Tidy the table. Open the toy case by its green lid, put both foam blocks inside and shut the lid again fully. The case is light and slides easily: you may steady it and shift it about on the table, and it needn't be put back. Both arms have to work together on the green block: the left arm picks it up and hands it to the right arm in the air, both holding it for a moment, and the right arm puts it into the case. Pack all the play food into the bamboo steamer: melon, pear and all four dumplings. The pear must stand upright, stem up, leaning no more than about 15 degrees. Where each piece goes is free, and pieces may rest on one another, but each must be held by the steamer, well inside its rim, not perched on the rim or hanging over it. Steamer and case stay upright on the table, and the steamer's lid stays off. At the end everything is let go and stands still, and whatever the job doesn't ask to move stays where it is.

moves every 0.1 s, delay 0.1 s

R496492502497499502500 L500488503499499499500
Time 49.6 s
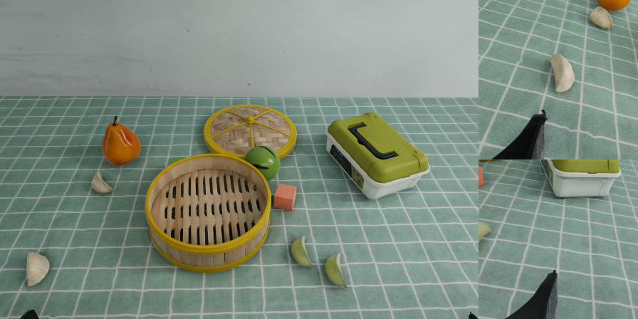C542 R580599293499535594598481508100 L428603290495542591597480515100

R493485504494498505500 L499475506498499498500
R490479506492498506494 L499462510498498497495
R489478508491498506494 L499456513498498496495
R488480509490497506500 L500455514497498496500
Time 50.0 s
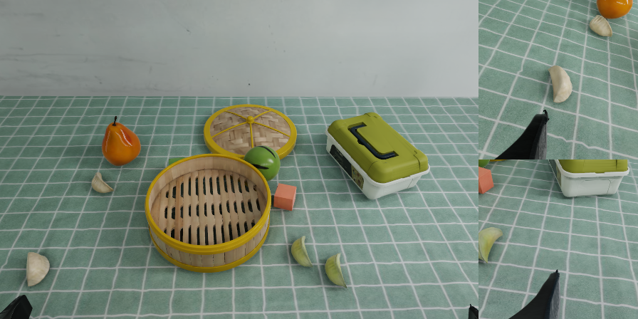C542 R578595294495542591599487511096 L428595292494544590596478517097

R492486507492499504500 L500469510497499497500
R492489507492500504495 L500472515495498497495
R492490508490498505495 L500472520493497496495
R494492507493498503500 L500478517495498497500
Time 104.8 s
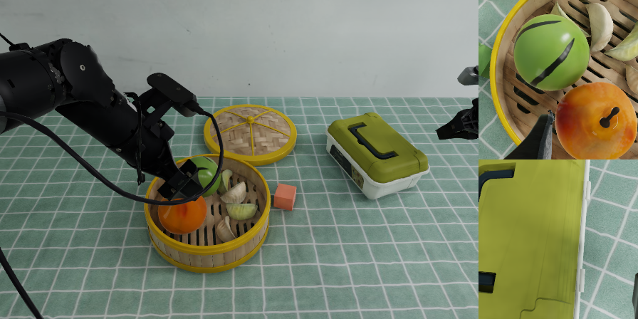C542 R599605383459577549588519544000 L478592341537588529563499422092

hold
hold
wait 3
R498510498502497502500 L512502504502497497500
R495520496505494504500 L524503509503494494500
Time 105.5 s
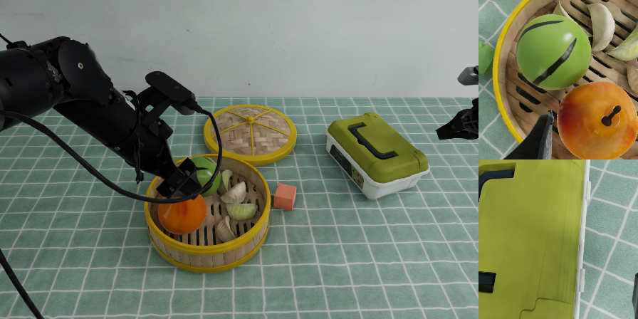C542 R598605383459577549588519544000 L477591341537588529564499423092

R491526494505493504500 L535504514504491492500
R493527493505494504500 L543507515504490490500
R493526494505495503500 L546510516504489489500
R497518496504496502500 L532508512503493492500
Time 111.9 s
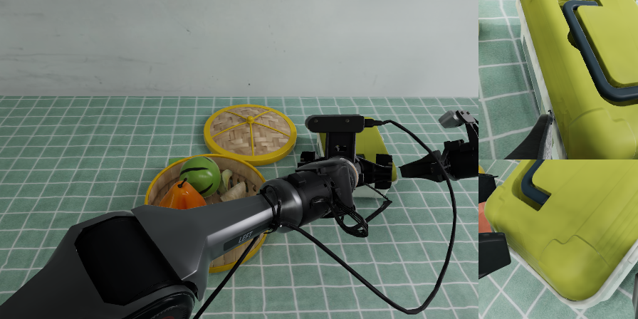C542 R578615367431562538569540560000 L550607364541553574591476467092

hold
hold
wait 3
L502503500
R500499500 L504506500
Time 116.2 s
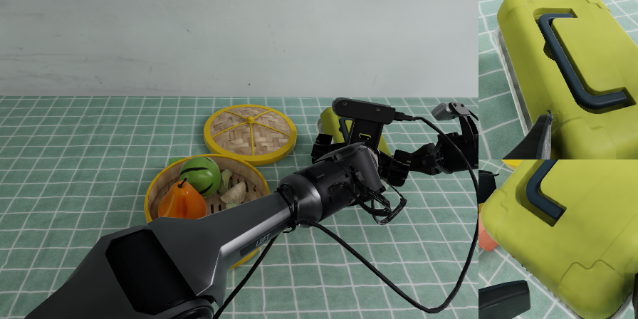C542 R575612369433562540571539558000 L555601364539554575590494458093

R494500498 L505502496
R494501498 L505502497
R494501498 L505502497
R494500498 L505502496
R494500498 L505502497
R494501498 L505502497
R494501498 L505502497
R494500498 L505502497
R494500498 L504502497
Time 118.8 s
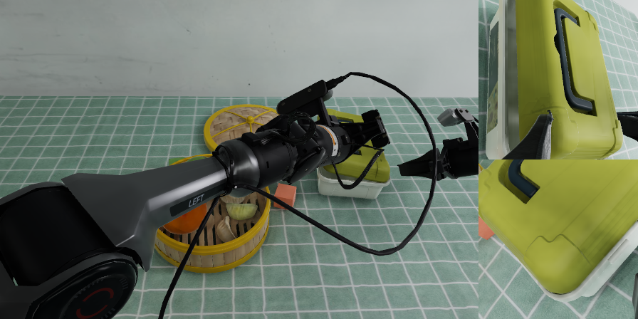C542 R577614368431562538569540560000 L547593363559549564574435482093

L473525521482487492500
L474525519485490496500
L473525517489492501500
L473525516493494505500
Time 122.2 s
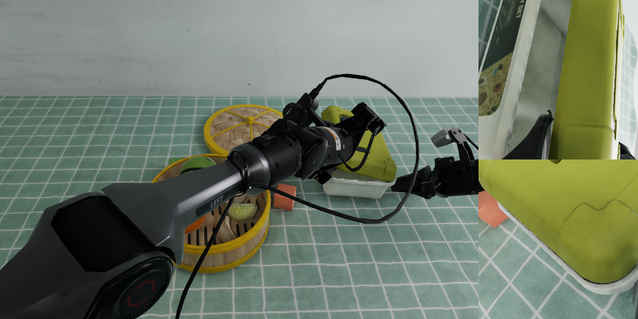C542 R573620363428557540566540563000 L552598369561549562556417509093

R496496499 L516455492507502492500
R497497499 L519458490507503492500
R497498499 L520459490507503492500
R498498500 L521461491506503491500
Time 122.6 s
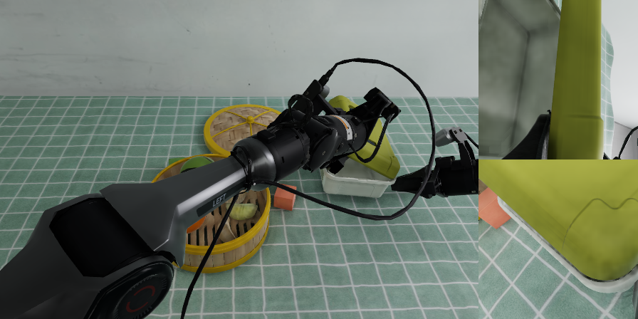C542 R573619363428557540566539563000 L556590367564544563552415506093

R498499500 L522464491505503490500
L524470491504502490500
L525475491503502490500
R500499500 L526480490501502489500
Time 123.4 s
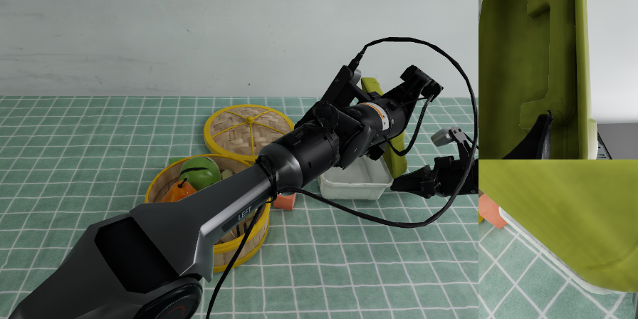C542 R572619362427556539566540564000 L569578365573527563536407499093

R508500500 L513492493500501494500
R510500492 L501496490499501500500
R511499484 L491498487499501505500
R513499472 L480502484499501511500
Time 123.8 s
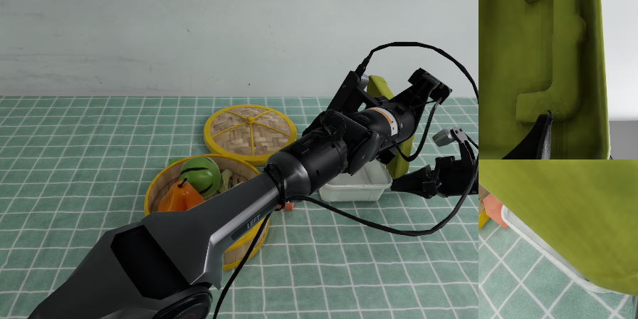C542 R572618361426555539564540565000 L571579363574527562534406501093

R515500464 L471499483501502514500
R514500463499503497500 L463497488502502516500
R511500464499505496500 L458499494502501517500
R509501472499505496500 L463500499502500514500
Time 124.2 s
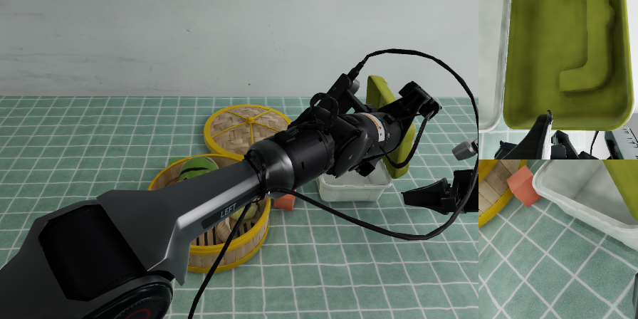C542 R574615350426555539565540565000 L562581356570540559550413501093

R506501477497507495500 L461502503501500514500
R503500480496510493500 L459503504501500515500
R502500482496511493500 L460503504501501515500
R498500488495513492500 L459504505499500513500
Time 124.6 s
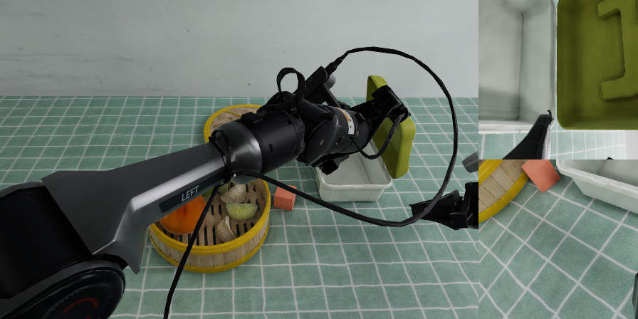C542 R573613341431558542569538561000 L550583357562552559564423500093

R493500493494514491500 L458505507498500512500
R490499495493515490500 L457506508498500512500
R490498497493516490500 L456507510497499510500
R490499498493516490500 L457507511496499509500
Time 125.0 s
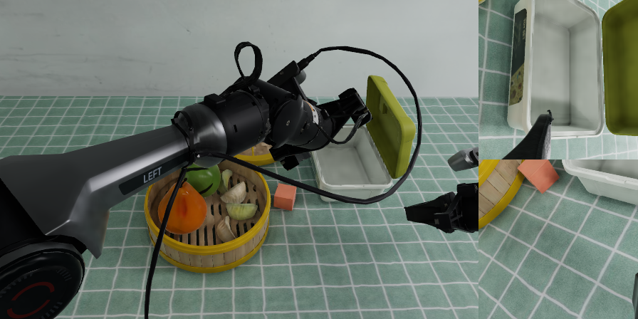C542 R568610338439565546578535552000 L538586358555561557574432501093

R490500499493516490500 L457507512495499508500
R486499501493513488514 L457505512495499508495
R483498504494511486508 L456503512494499508495
R481496507495510484500 L457502511494498508494
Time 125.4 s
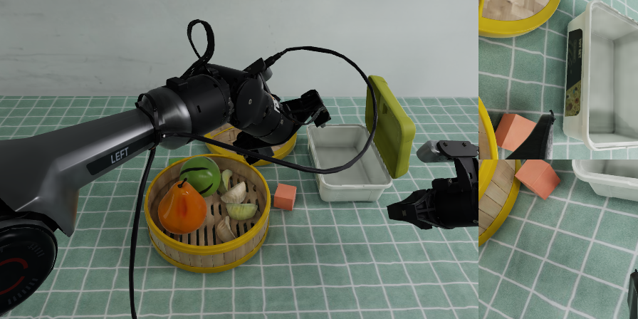C542 R561608337452573548587532539006 L524590362548569554580441505091

R483494514499504484505 L457499512495498508490
R485493519502498486507 L458495513496499507490
R485494521503494487500 L458493514496499507494
R487499521502491489508 L458495514496499507490
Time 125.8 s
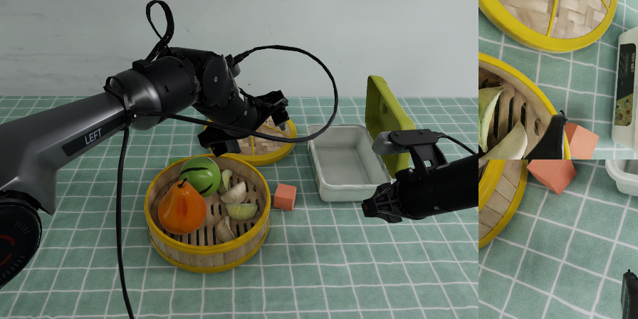C542 R551606337464583543591520536014 L509593366539578549586450511079

R489503519502489491508 L458498513495499508491
R490505518502488492500 L458503513494499508495
R490504518502487492508 L459509513494498508495
R490504518502486493508 L459513513494498508495
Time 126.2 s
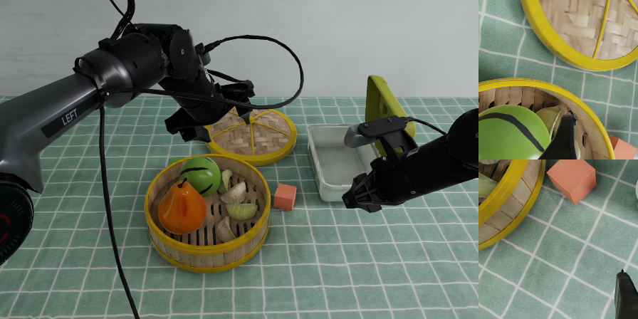C542 R545606342466586539586512549023 L493592371531584544590459515068

R491504518503486493500 L460514513495499508500
R491504518503485493508 L460517512495499508500
R491504519503485493508 L460520512496499509500
R491504519503486493500 L462521512496499508500
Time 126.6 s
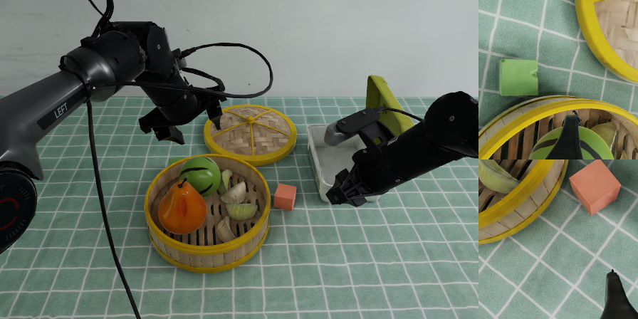C542 R540606345464587533577507564034 L481598374524589538593467519064

R489505520503483492508 L465522512496499508500
R487505521503482491508 L467521512497499507500
R492505517503486493500 L477513508498499505500
R491505518503486493507 L487505505500499503500
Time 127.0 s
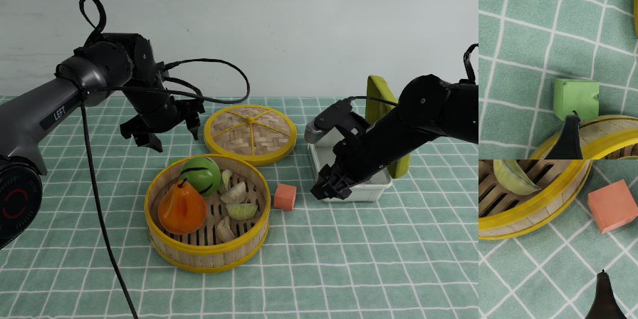C542 R535606349463589528565503576043 L471605377517593534595475521064

R490505519503485492507 L494499503
R493505518503488493500 L497497503
R494505516502488494508 L497497503
R495506516502489494508 L498497503
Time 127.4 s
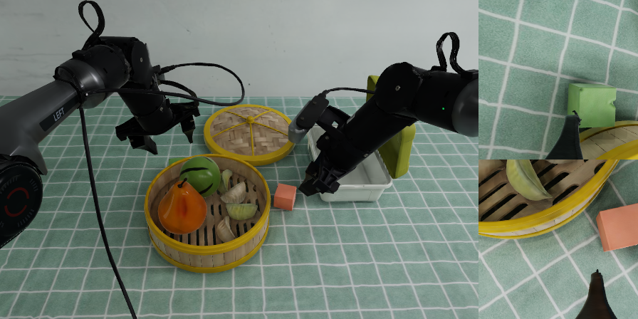C542 R530607353464591522549499587052 L468607378515593533595477521064

R495505516502490494500 L498497502
R496506514503492495500 L499498502
R499505512503495496500 L499498501
R500505513503495496505 L499498501
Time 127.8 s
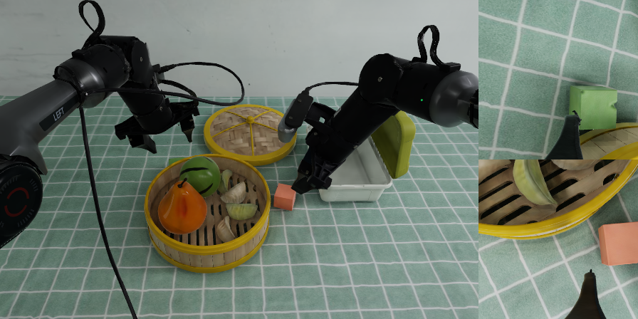C542 R527607355465592518539497592058 L468607378515593533595478521064

R499505514502495496505
R498505514502494496500
R499505513502494496500
R501505511503496497500
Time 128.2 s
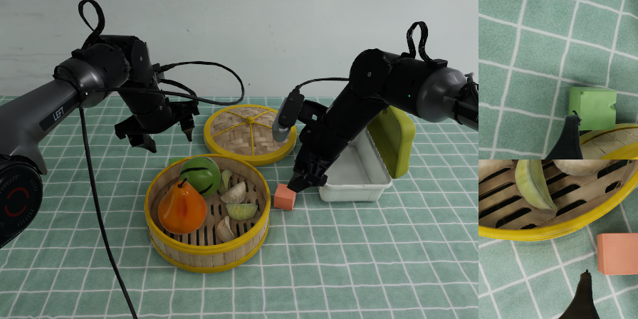C542 R525607356466593515532496595062 L468607378514593534595478521064

R503505510503499498500
R504505509503501498500
R504505510502501498500
R504505510502501498500
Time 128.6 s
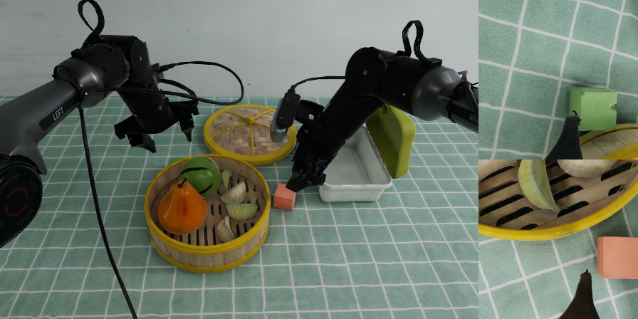C542 R524607357467593514528496596062 L468607378514593534595478521064

R505505510502501499500
R504504508
R503502507
R502501505
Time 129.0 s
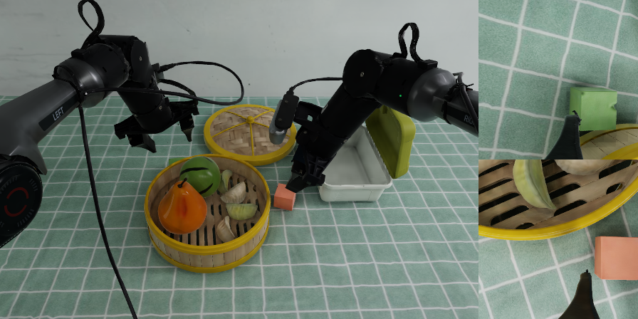C542 R524609358468594514528495596062 L468607378514593534595478521064

R502500504
R502499502
R502500501
hold
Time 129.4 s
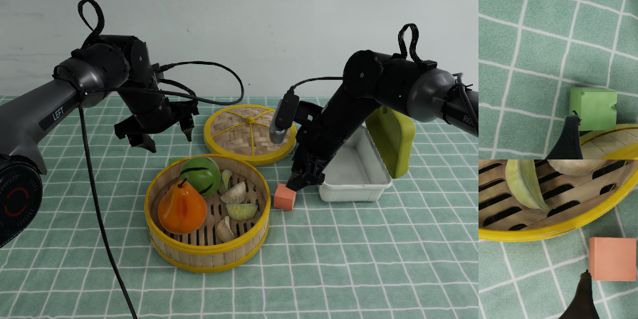C542 R525609359468593516528494596062 L468607378514593534595478521064

hold
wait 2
R497508500499503499500 L501509501498500500500
R495516501498505499500 L501518502496500501500
R493526502497506499500 L502527503495500501500
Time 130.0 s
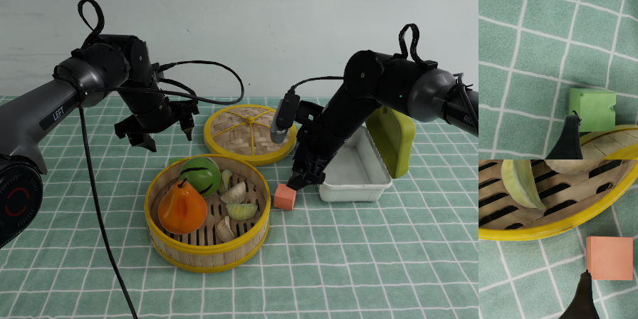C542 R525609360468593517530493595062 L468607379515593534595477521064

R491533501496506499500 L502533502494500502500
R490534499497504499500 L502534501494500502500
R491533498498502499500 L502532501494500501500
R492528498 L503529501495500501500
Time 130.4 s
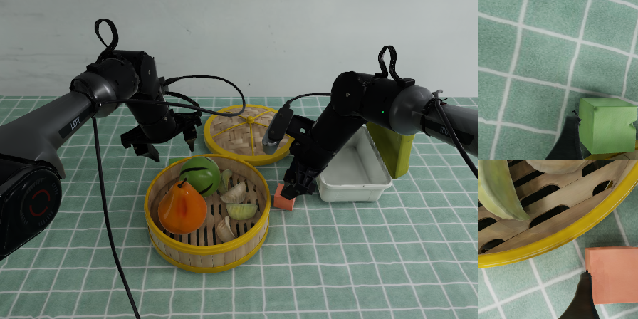C542 R524618361470594516535495593062 L468616380513595530595480522064

R493524498 L503526501496500501500
R494516497499500499495 L502518499497500501495
R495509496499500500495 L502511499498500500495
R496505495498500500490 L502505499499500500490
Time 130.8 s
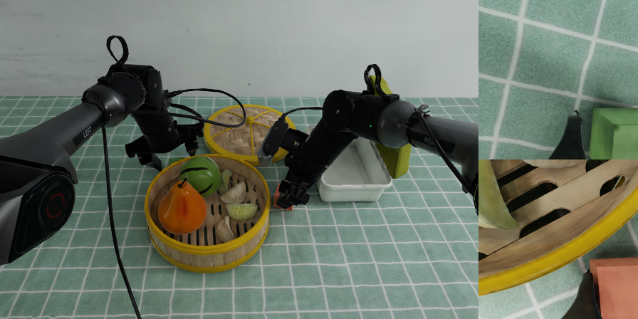C542 R523625362471594517536494593059 L468622380512596526596481523061

R496503495498499500490 L503504499499500500490
R497503495498500500490 L503505499499500500490
R497503495498500500490 L502505499499500500490
R497502495499500500490 L501505498499500500490
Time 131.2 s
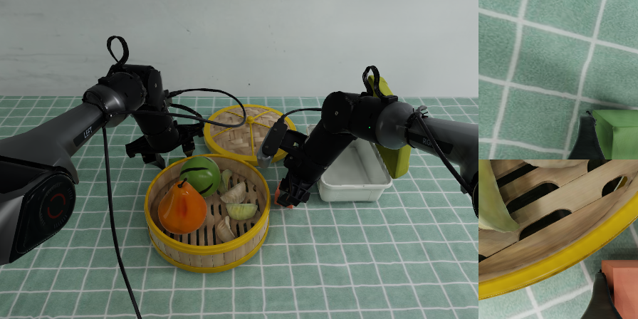C542 R522625362471594517536494593044 L468622381512596526596481523046

R498502496499500500490 L501503499499500500490
R498502497499500500490 L501502499499500500490
R499500499500500500490 L500502499499500500490
R500500499500500500490 L500501499500500500490
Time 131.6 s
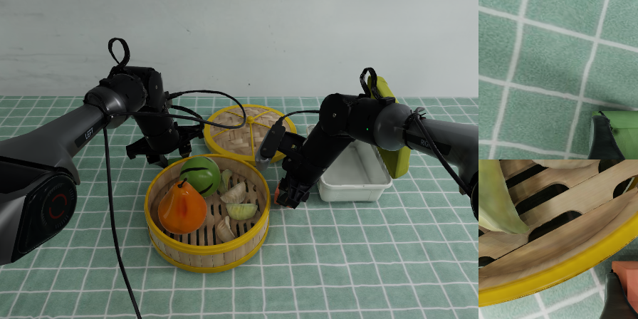C542 R522626361471594516535495593032 L468623381512596526596482523034

R500500500500500500490 L500500499500500500495
R500500500500500500490 L500501499500500500495
R500499500500500500495 L500500499500500500495
R500500500500500500495 L500500499500500500505
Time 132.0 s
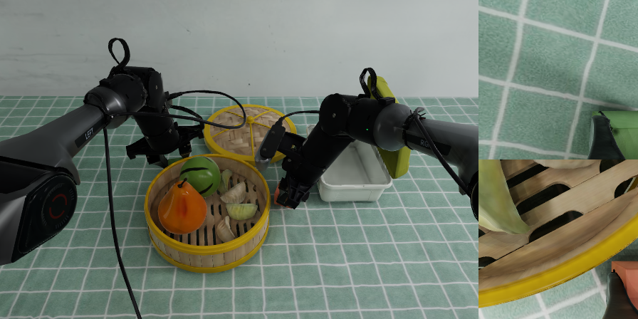C542 R522626361471594516535495593031 L468623381512596526596482523034

R501491499500500500495 L499492501501500500500
R502483499500500500505 L498484503503500499500
R503469498 L496470507506500499500
R505455499 L495456510509501498500
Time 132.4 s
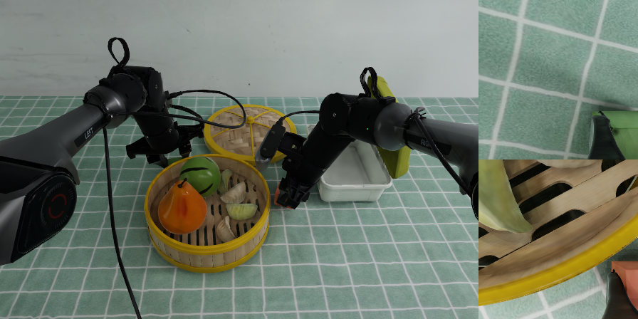C542 R522625360471595514536497593031 L468622381512596527596481523034

R506447501 L494449512510501498500
R507446501 L492446513511501497500
R506463502 L494461509508501498500
R506478502 L497477505505501499500
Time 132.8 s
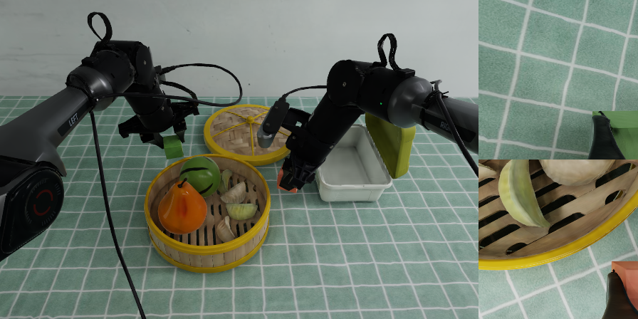C542 R522611359470595514535497594031 L467609384514592536595477521034

R506489503 L500488502
R505492504 L501492501
R505491504 L501492501
R505491504 L501492501
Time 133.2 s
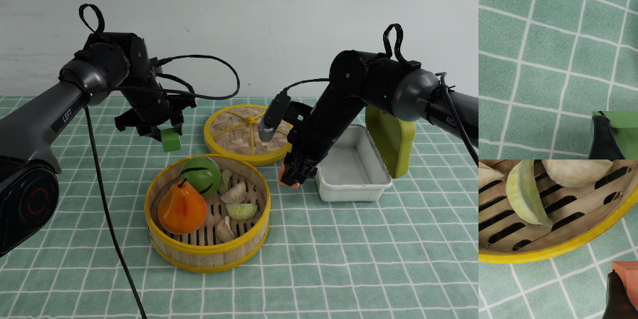C542 R522609358471595513535497594031 L466607385514592537595477521034

R504492504 L501492501
R503494503 L500493501
R502497502 L500496500
hold
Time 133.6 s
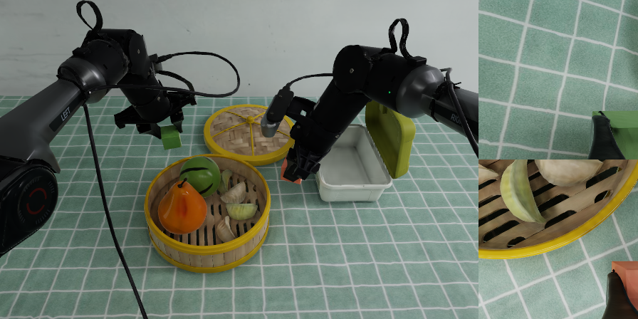C542 R523608359471594515535496594031 L466605385515591538595476519034

hold
hold
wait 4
R506499501502498497500
R512497503503496494500
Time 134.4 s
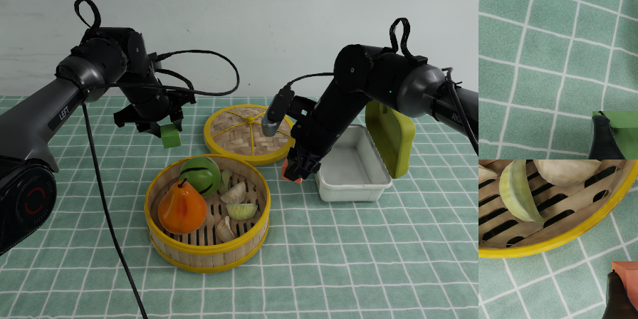C542 R523607360471594515535496593031 L466605385515591538595476519034

R521495505506494488500
R528494506508491484500
R532493507510490482500
R534493507510489481500
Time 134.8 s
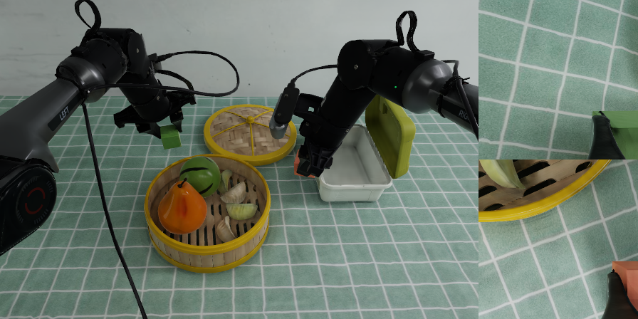C542 R530605362482596521528485595031 L466605385515591538595476519034

R535496507510489481500
R534498508510488481500
R533504517510489483500
R532508526509490484500
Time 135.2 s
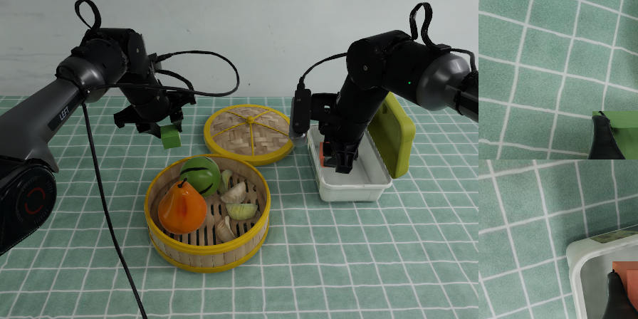C542 R541602364498595530511470595031 L466605385515591538595476519034

R524517533506493489500
R516525536503496494500
R507524527501498497500
R504525526
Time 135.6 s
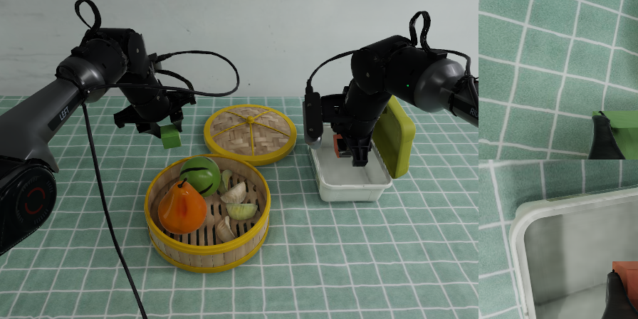C542 R549606374506593537501463593031 L466605385515591538595476519034

R503526529
R504530531 L506498499500501497500
R505534527 L512495497501503495500
R503533521 L520493494501505492500
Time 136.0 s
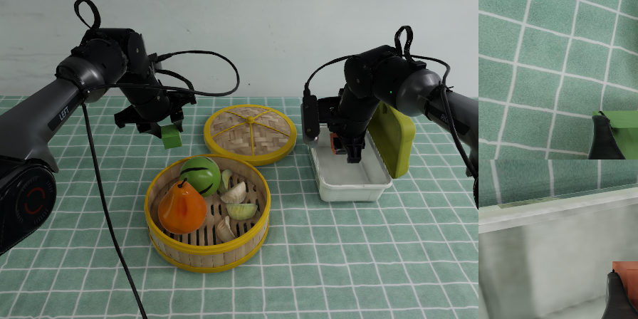C542 R551611382507592538501461592031 L466605385516591538595475519034

R501531517 L525491493502506490500
R499522510498499501517 L531489492503508488500
R499514504498499501517 L534488491503509487500
R498509500498499501510 L536488491503510487500
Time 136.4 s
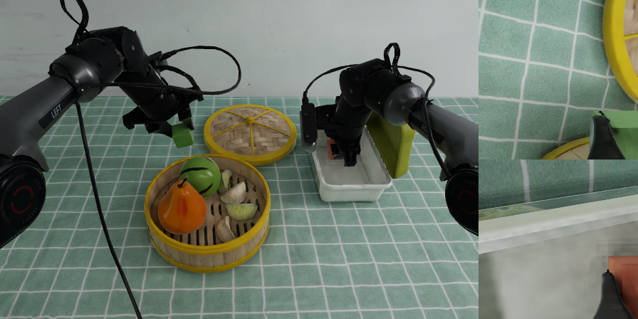C542 R552620389507592538500462592042 L474602383529587539592464513034

R498508499 L538488490503510486500
R497501492 L540489489503510486500
R496493486 L541489488503510486500
R494483476 L539490488503510486500
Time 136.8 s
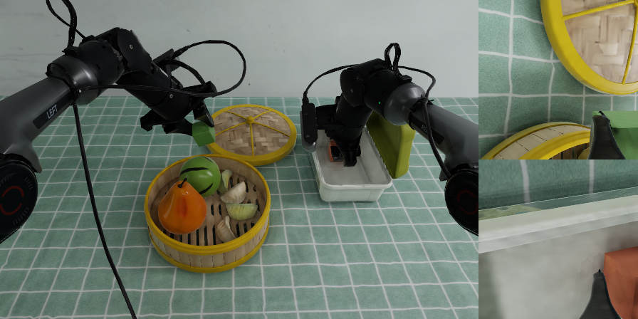C542 R552620388507592537500463593048 L484599380546580538586449503034

R493473471 L538490488503510487500
R491477476 L528493491503508490500
R489479474 L526494492503507491500
R490482469 L527494492502507491500
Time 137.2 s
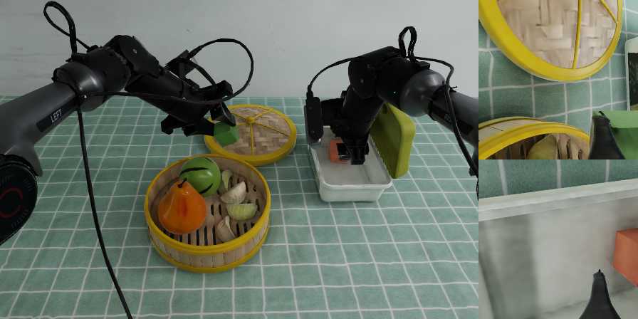C542 R552611381506593537500463593048 L494596377560572535578438494034

R490483468 L527494492502507491500
R491478469501500501500 L532493489502508489500
R492474470502500503500 L536495488502510488500
R494475472502501504500 L536496488502510488500
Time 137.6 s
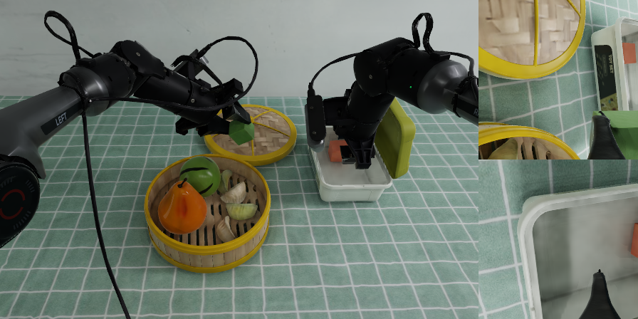C542 R550604370506593536501464593048 L502593375570564533570430487034

R496472475502501508511 L537497487502510487500
R497469477502502512511 L538498486502510487500
R498469479501501513505 L536500487501510487500
R501467480501502514508 L538499487501510487500
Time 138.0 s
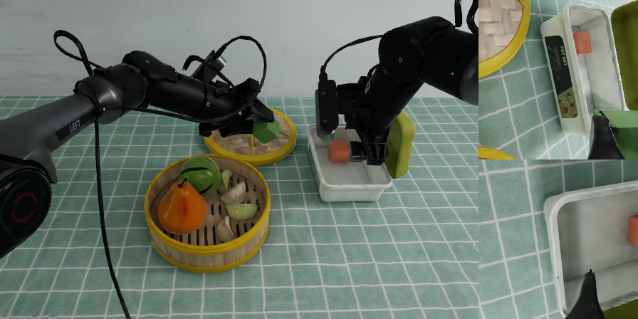C542 R549593363499592539506461592058 L513590372581551528557421478034

R503467480501502514508 L539498486502511486500
R503471480500502513500 L537496486502511487500
R502473482500501512505 L541492484503512485500
R502476483500501511505 L543489482503513484500
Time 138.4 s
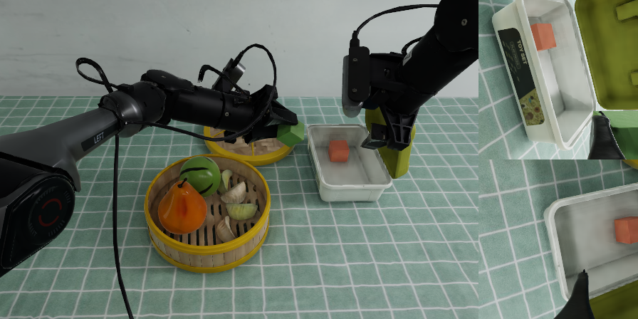C542 R550580358486590542515460590067 L523590370590538523544415472034

R501484486500500509500 L536490484503512487500
R499493491499500505500 L534491484502511488500
R498501494 L531491486502511489500
R498504496 L528492486502510489500
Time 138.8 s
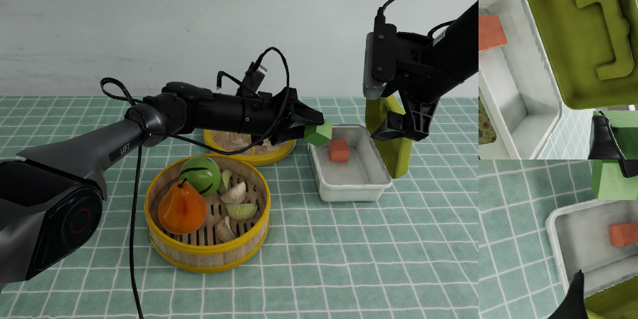C542 R551574355479587544519460590070 L533587367595526516530411466034

R499504497 L525494486502509490500
R499504497 L519496488501507493500
R499504498 L516496489501507494500
R499503498 L515496489501506495500
